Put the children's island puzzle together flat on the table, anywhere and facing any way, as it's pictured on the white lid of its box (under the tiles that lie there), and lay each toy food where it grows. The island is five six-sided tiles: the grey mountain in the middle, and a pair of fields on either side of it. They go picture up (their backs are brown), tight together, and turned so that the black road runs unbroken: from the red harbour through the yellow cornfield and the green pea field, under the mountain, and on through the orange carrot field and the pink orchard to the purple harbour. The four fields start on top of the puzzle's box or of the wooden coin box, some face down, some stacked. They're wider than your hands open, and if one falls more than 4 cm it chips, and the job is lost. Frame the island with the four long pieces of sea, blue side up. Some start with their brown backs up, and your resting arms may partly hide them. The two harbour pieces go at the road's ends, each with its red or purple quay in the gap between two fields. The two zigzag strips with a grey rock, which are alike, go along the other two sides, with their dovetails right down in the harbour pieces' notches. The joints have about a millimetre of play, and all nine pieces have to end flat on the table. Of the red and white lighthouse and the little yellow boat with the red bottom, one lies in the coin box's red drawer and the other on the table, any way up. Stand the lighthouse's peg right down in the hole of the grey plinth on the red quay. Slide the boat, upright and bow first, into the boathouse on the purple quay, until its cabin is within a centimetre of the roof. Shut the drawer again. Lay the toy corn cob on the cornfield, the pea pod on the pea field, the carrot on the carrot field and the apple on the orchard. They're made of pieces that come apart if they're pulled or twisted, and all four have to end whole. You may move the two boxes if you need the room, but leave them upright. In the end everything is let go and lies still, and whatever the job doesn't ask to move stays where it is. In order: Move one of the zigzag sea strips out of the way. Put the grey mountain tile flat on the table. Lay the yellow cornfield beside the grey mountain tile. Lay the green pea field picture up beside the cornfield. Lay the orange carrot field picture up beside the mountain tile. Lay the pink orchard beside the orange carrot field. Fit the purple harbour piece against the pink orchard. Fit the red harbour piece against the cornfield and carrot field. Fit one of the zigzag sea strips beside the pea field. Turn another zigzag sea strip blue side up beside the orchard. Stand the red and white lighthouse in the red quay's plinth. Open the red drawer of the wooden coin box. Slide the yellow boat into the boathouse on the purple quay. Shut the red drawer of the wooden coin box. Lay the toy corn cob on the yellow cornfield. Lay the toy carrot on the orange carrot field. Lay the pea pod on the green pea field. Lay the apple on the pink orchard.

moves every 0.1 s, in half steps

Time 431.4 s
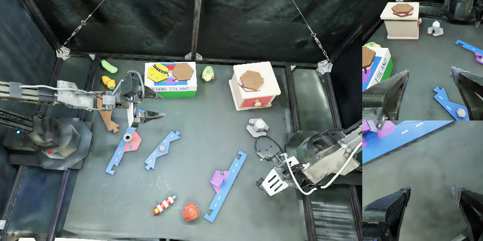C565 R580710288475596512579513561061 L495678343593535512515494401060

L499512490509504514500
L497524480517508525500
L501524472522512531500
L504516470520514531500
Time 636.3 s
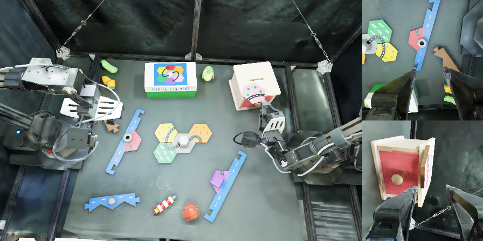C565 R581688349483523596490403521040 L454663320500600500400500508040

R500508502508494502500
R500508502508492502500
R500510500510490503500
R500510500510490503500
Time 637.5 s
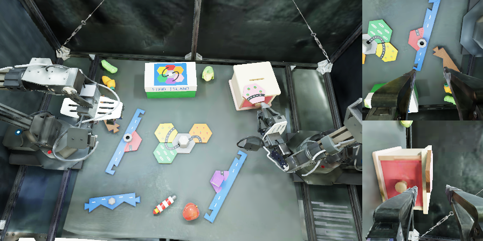C565 R580690349472514595498401514040 L454663320500600500400500508040

R504502502
hold
hold
hold
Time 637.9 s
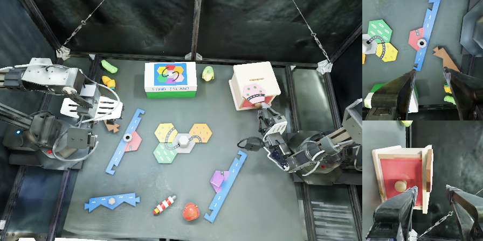C565 R580691349472513595497401512040 L454663320500600500400500508040

R498500508
R495502514
R495504520
R499506522
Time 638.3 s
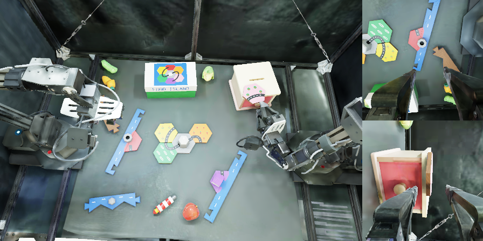C565 R579691351471512595497401512040 L454663320500600500400500508040

R499504520
R499502516
R501504516
R501504516
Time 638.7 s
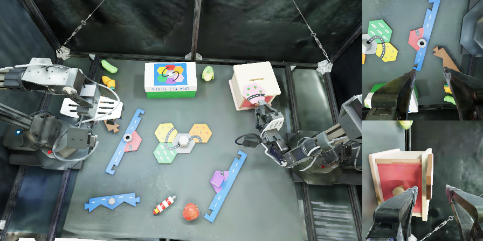C565 R578691353471512595496401512040 L454663320500600500400500508040

R501504516
R501504514
R501502514
R501502514
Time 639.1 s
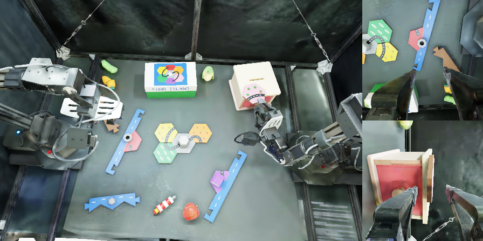C565 R578692355470512595496401512040 L454663320500600500400500508040

R501502514
R501502514
R501504512
R501504512
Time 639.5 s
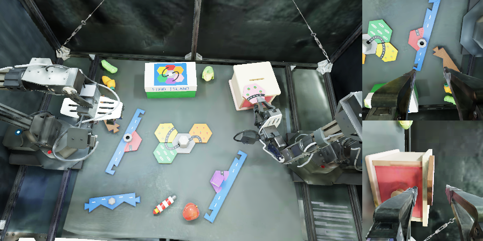C565 R578692356471512595496401512040 L454663320500600500400500508040

R501502512
R499500512
R501500514
R501500514
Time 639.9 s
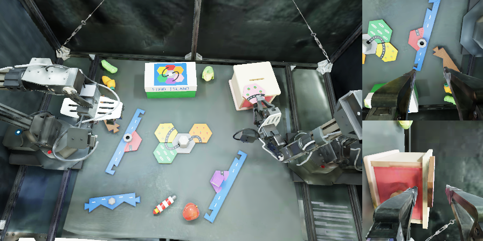C565 R577692358471513595496401512040 L454663320500600500400500508040

R501500510
R500500506
R500500504
R500500504
R502502506
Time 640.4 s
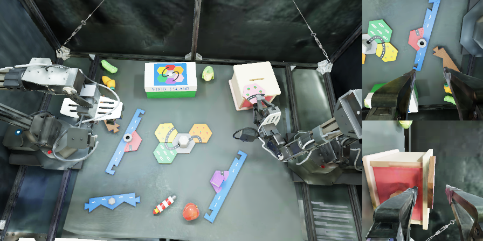C565 R578692358471513595496401512040 L454663320500600500400500508040

R502500504
hold
hold
hold
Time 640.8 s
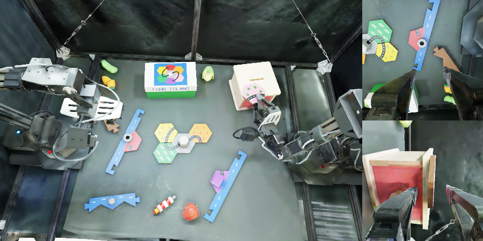C565 R578692359471513595496401512040 L454663320500600500400500508040

R498500500500500500477
R498500500500500500477
R498500500500500500486
hold
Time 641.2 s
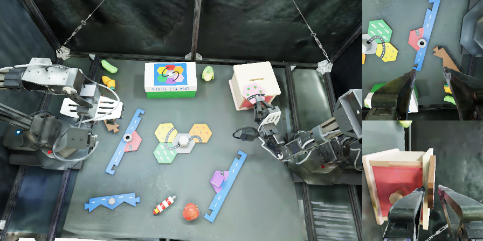C565 R578692359472513595496401512018 L454662320500600500400500508040

hold
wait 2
R500498500500500500494
R500494500502500500494
R500492500500500500492
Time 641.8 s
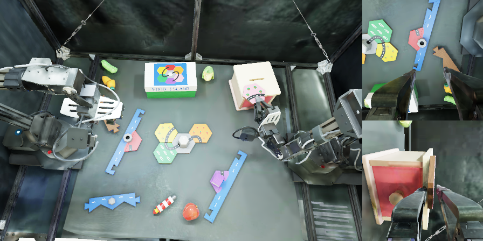C565 R578692359472513595495401512012 L454662320500600500400500508040

R500490500500500502495
R500490500500500502490
R500490500500500502491
R500494500500500502493
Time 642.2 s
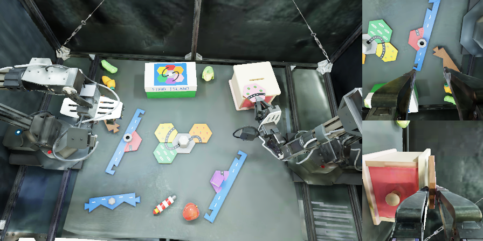C565 R577690359471512595496401512008 L454662320500600500400500508040

R502498500500500500493
R502498500500500500493
hold
hold
hold
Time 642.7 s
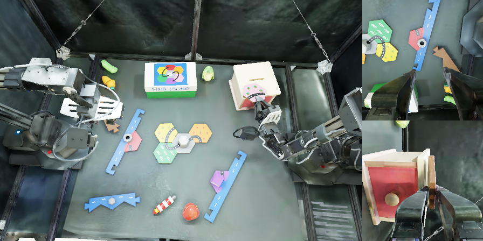C565 R577690359471512595496401512008 L454662320500600500400500508040

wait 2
R502480500
R500460500
R500452500495506514493
R502452500489512529493
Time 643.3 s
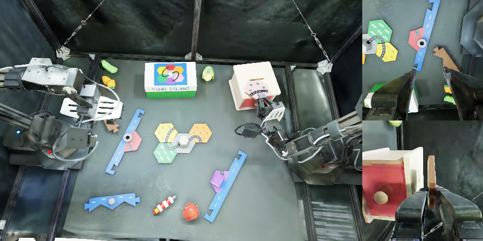C565 R578684359473513596500401513008 L454662320500600500400500508040

R498456500486516539493
R496458500486516541493
R496460498484516541493
R494462498482516543493
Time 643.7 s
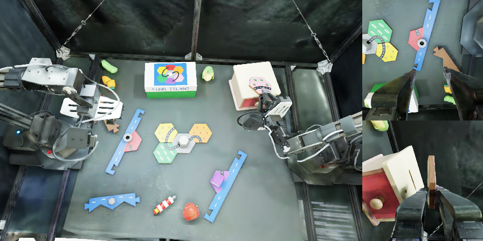C565 R579677359480516597524405521008 L454662320500600500400500508040

R492460494482516543493
R488462493482516543493
R483462489482514543493
R481462487480514543493
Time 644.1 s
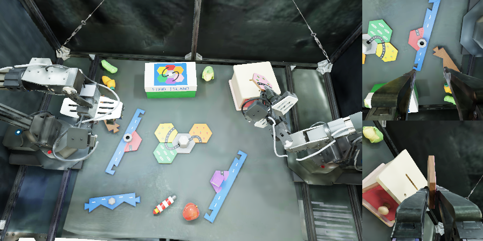C565 R579672358485523596548417527008 L454662320500600500400500508040

R475462479478512543493
R468466472476508541493
R466472468478506535493
R464478468482506529493
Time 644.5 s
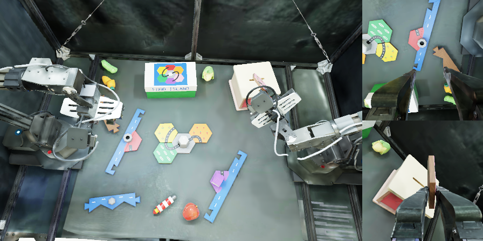C565 R576667355487533594567433533008 L454662320500600500400500508040

R464482470483506525493
R471486476487502519493
R471488476487504517493
R467488474485504519493
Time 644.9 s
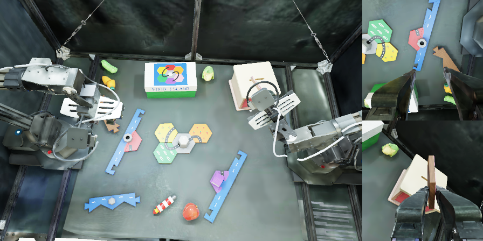C565 R573666351487540591575444536008 L454662320500600500400500508040

R464488470483504521493
R466490472487504517493
R466492472485504515493
R464490472485506515493
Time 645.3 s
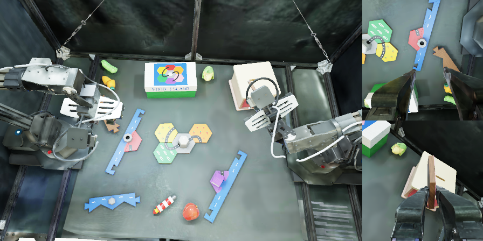C565 R569665347487547587581454537008 L454662320500600500400500508040

R464490470483506517493
R464490470485506517493
R466492470485506515493
R466492468483506515493
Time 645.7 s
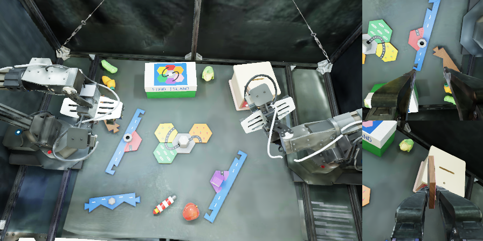C565 R566665343488555583586464536008 L454662320500600500400500508040

R464492468483506515493
R464494470485506515493
R464494470485508513493
R464494468483508513493
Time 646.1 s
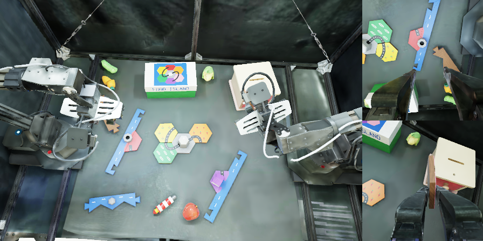C565 R562665338489563577590474534008 L454662320500600500400500508040

R464494468483508513493
R464494468483508513493
R464494468483508513493
R466494468483508511493
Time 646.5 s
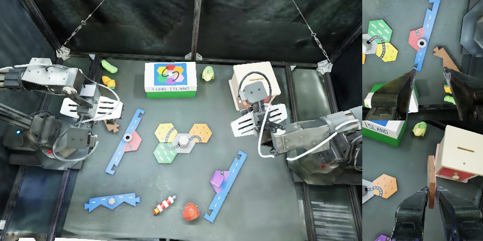C565 R558665333489570570593483531008 L454662320500600500400500508040

R466494470483510511493
R466494470483510513493
R473494481489506511493
R473496481488506509493
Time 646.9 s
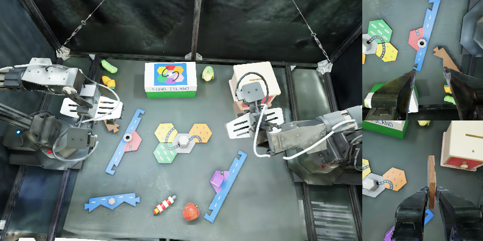C565 R555666329490576564596490528008 L454662320500600500400500508040

R469496478486508509493
R467496474484512509493
R467496474484512509493
R473496483488508509493
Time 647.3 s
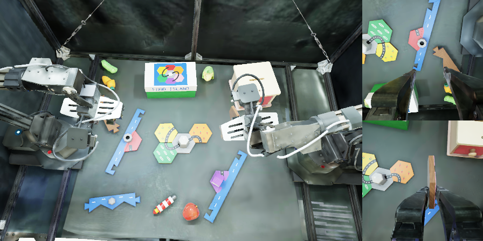C565 R551666324491581558597495523008 L454662320500600500400500508040

R473498483488508507493
R471498482486510507493
R467500478484512507493
R467500476482512509493
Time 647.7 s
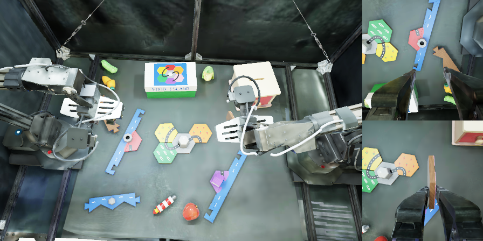C565 R548668320493586551599498517008 L454662320500600500400500508040

R471500482486510507493
R473500483486510507493
R471502482486512505493
R469504480484514505493
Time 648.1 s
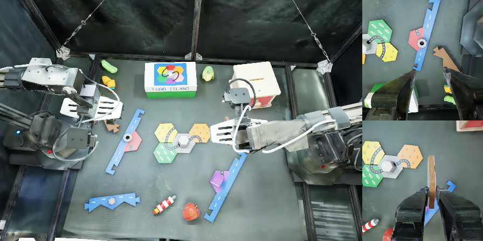C565 R545669316495590543599500510008 L454662320500600500400500508040

R469506478484512505493
R473504481488510505493
R473508483488512503493
R473512483486512501493
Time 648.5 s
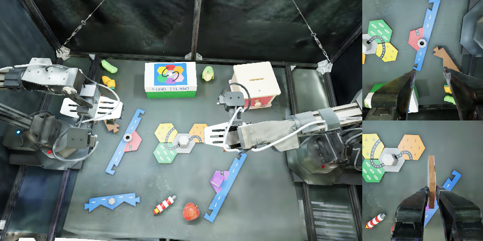C565 R542672313498593536600500504008 L454662320500600500400500508040

R475516485484514501493
R475516485484516501493
R477510489490512503493
R481514491490512499493
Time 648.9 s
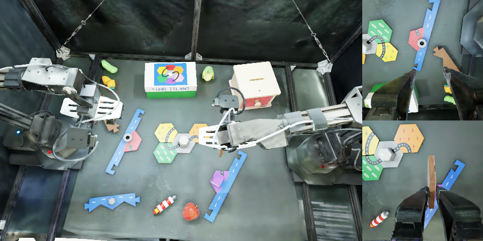C565 R540676310503596528600498496008 L454662320500600500400500508040

R481516491488514499493
R482522493486518497493
R482522495486518497493
R484524495486518495493
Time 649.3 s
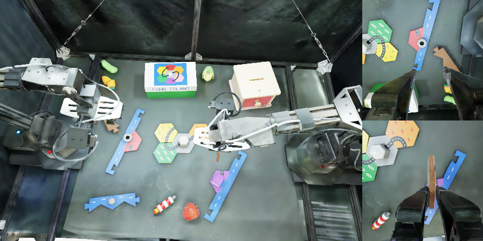C565 R539681308510598519599492487008 L454662320500600500400500508040

R486524497486518497493
R488524497488518495493
R486520497488516497493
R486522497488518497493
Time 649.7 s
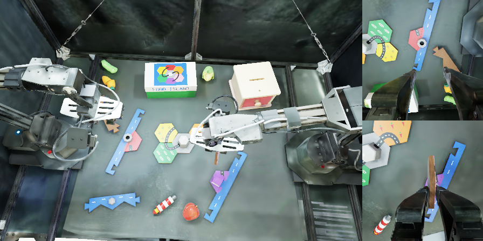C565 R538686307517598510596486477008 L454662320500600500400500508040

R488522499488520495493
R488526501488522495493
R490518503490518497493
R488518501490516497493
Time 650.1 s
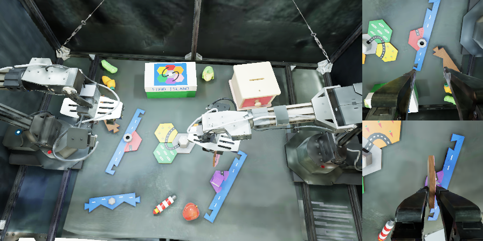C565 R538692307523597501592478468008 L454662320500600500400500508040

R490522501488518495493
R490524501488520495493
R490520501490518495493
R488518501490516495493
